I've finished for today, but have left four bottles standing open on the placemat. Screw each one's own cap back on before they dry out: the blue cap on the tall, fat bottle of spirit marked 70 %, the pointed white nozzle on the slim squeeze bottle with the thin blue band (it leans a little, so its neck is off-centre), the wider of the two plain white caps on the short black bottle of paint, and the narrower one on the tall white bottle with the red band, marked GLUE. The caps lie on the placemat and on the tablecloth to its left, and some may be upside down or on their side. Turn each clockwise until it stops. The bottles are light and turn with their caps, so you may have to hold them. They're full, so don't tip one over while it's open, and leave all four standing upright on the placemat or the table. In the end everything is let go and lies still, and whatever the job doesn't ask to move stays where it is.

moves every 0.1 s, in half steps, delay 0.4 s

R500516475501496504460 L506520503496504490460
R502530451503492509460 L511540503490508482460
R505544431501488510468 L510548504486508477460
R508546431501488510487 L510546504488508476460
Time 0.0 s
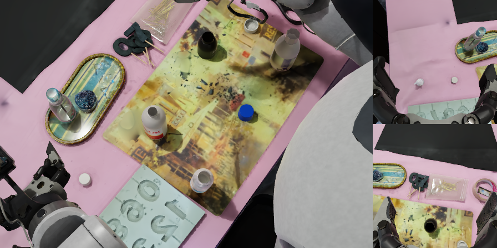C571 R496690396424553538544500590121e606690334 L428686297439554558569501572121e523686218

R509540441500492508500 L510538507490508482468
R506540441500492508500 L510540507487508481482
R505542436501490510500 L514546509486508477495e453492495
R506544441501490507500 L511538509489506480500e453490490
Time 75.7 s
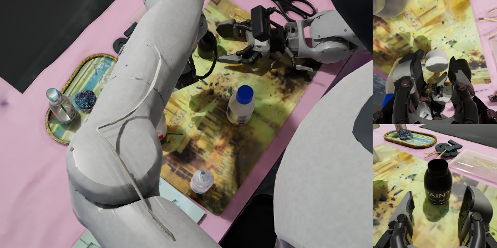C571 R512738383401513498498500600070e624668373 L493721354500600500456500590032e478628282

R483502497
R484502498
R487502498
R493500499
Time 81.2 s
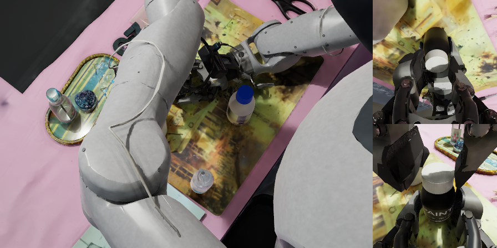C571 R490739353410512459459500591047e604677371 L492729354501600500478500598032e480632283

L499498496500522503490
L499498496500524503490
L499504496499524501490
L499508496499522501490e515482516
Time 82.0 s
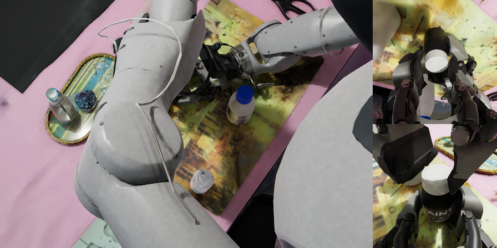C571 R490739353410512459459500591047e604677371 L492730354501600501509499600032e482625286

L499498496499524501490e513478510
L499500496500528503490e514478511
L499504496500532503490
L499508496499536501490
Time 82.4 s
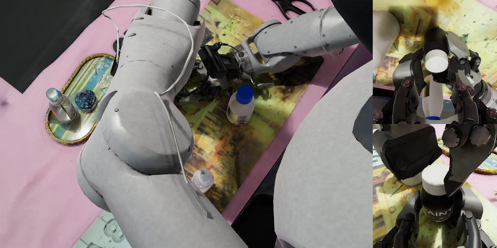C571 R490739353410512459459500591047e604677371 L492730354501600500525500597032e484622288

L499506496499538501490
L497506494499540501490
L499502493499544501490
L497498494500548503490e494498497
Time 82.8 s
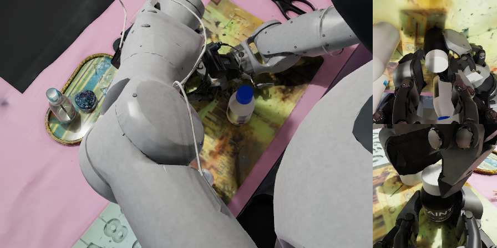C571 R490739353410512459459500591047e604677371 L492730354501600500545499589032e487619290

L497498494500550503490e489504494
L499500496499550499490
L499506496499554501490
L499506496499556501490
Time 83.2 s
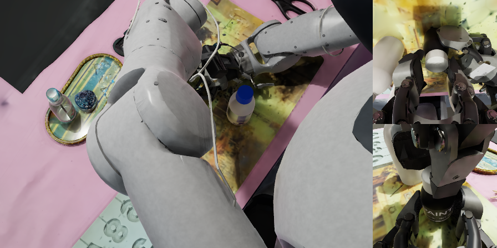C571 R490739353410512459459500591047e604677371 L492730353500600500572500570032e489617291

L497506494499556501490e490516493
L496506496499556501490e483520488
L500500500500500500490
L500500500500500500490
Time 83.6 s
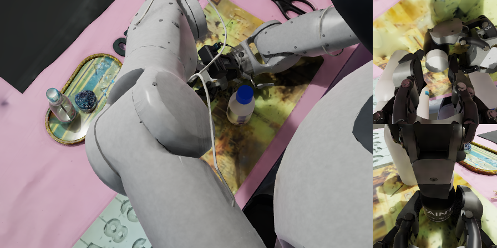C571 R490739353410512459459500591047e604677371 L492730353501600501593499537032e488617291

L500500500501512499490
L499500499500508500490
L500502500500494500490
L500502500500488500490
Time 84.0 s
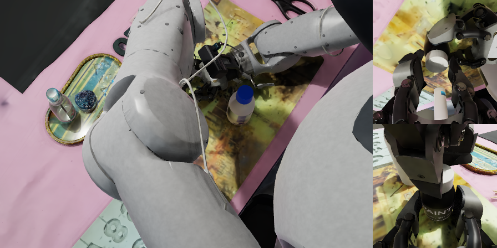C571 R490739353410512459459500591047e604677371 L492730353500600501598500520032e487619290

L500502500500492500490
Le493508496
Le493508496
hold
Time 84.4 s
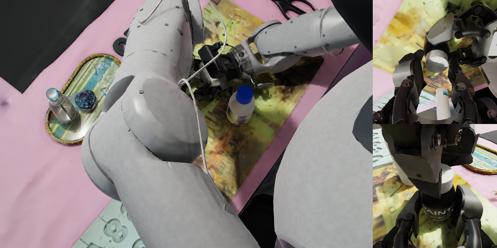C571 R490739353410512459459500591047e604677371 L492730353500600501598500521032e487619290

hold
hold
L499502499
L499504499
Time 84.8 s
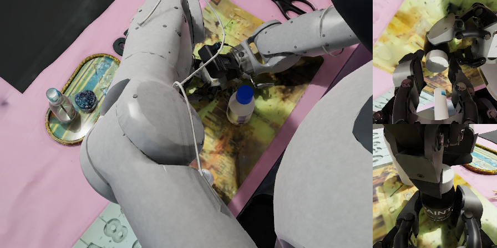C571 R490739353410512459459500591047e604677371 L492730353500600501598500521032e486620289

L500506500
L499504499499514501490e490518493
L499502499499528501490e489516491
L500500500501530499490
L500500500500500500490
L500500500500500500490
L500500500500506500490
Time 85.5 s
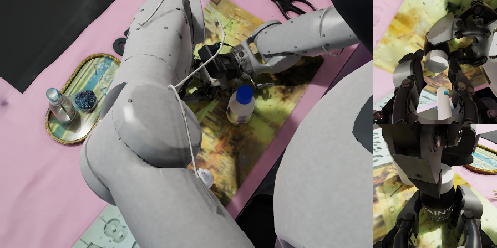C571 R490739353410512459459500591047e604677371 L492730353500600500599500512032e485621289

hold
hold
hold
R500500500500500500525 L500500500500502500522
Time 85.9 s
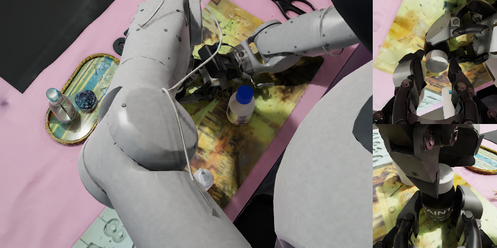C571 R490739353410512459459500591047e604677371 L492730353500600500600500507032e485622288

R500500500500500500525 L500500500500500500522
R501500501500500500522 L500498500500500500519
R501498501500500500505 L501496501
R515492510 L501480501e483500488
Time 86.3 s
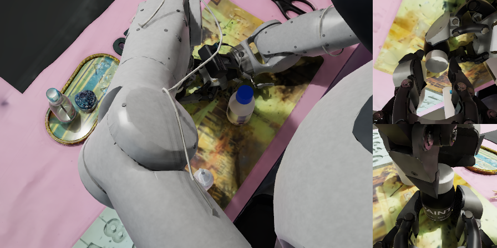C571 R490739353410512459459500591048e604677371 L492730353500600500600500506034e485622288

R529486519500498500500 L503466500e476492484
R544480527 L506452503
R546478527 L504450501
R542482523 L500454503
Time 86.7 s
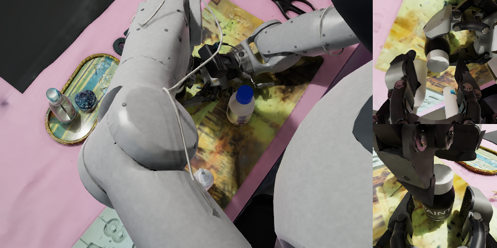C571 R490738353410512459459500591070e606676372 L491728353499600500600501505052e484621287

R535486516 L501462501
R528488512 L501468501e486494489
R523490509 L501474501e485500487
R518492507 L504480501
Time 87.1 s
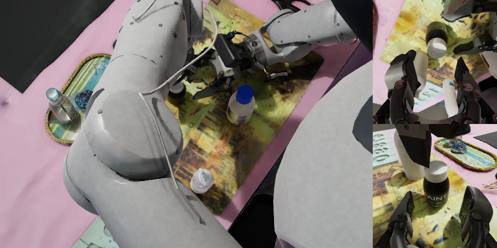C571 R498734358410512458458500591070e611672375 L491720353500600500600500506052e481617285

R515492507 L504484501
R515492507 L500484500
R513494507 L501484501
R513494507 L501484501
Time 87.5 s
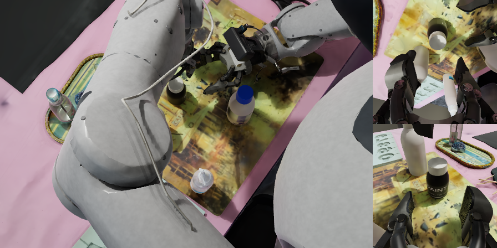C571 R503732359410512458458500591070e615668377 L492715353500600500600500506052e479615284

R511494506 L501486501
R507496504 L500492500e493506493
L501496501e494508494
L504500501
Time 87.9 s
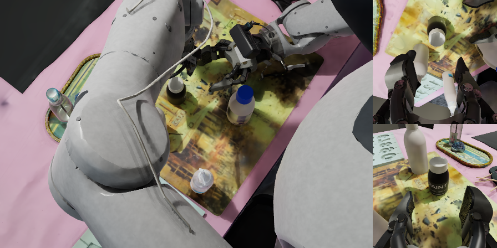C571 R506731360410512458458500591070e617667378 L491712353500600500600500506052e478614283

hold
hold
hold
hold
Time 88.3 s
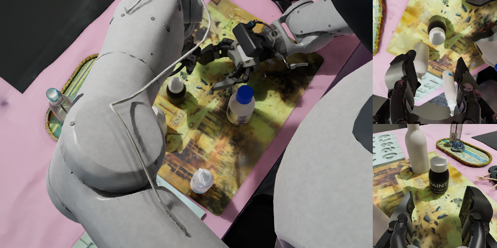C571 R506730360410512458458500591070e618666378 L491711353500600500600500506052e477614283

hold
hold
hold
hold
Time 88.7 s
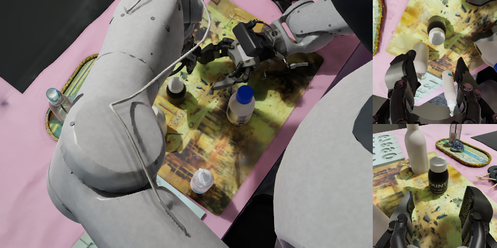C571 R507730360410512458458500591070e618666378 L491711353500600500600500506052e477614283

hold
hold
hold
hold
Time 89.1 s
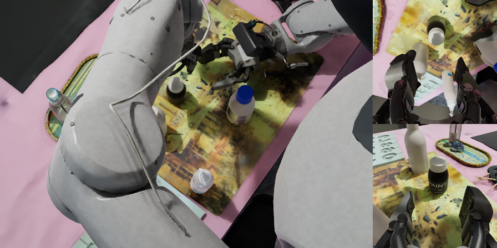C571 R507730360410512458458500591070e618666378 L491711353500600500600500506052e477614283

hold
hold
hold
hold
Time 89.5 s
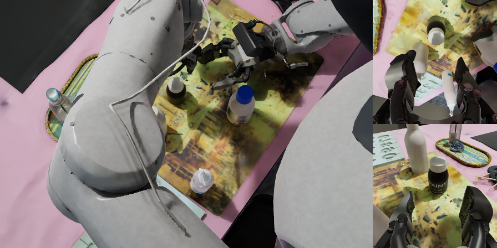C571 R507730360410512458458500591070e618666378 L491711353500600500600500506052e477614283

done
